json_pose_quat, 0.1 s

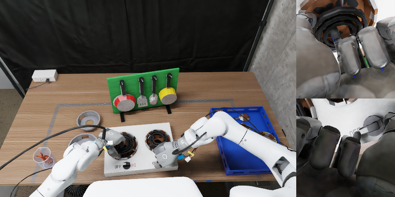R 368 -91 67, 51 2 -86, 17 -98 8, 45, tips -67 -135 234, -63 -191 234, -30 -144 134, -9 -147 130, 10 -154 122. L 416 113 68, 0 0 -100, 98 -20 0, 27, tips -61 150 223, -60 188 225, -30 153 127, -9 155 123, 10 161 115. Camera -88 3 1013, 66 -3 -75, -4 -100 0
{"right": {"position": [0.368, -0.091, 0.067], "rotation": [0.015, 0.960, 0.095, 0.262], "gripper": 0.045, "thumb": [-0.067, -0.135, 0.234], "index": [-0.063, -0.191, 0.234], "middle": [-0.030, -0.144, 0.134], "ring": [-0.009, -0.147, 0.130], "little": [0.010, -0.154, 0.122]}, "left": {"position": [0.416, 0.113, 0.068], "rotation": [0.001, 0.776, 0.631, 0.002], "gripper": 0.027, "thumb": [-0.061, 0.150, 0.223], "index": [-0.060, 0.188, 0.225], "middle": [-0.030, 0.153, 0.127], "ring": [-0.009, 0.155, 0.123], "little": [0.010, 0.161, 0.115]}}

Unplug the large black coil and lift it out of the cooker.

{"right": {"position": [0.368, -0.090, 0.067], "gripper": 0.048}, "left": {"position": [0.417, 0.113, 0.070], "rotation": [-0.006, 0.775, 0.631, -0.003], "gripper": 0.000, "ring": [-0.009, 0.155, 0.124]}}
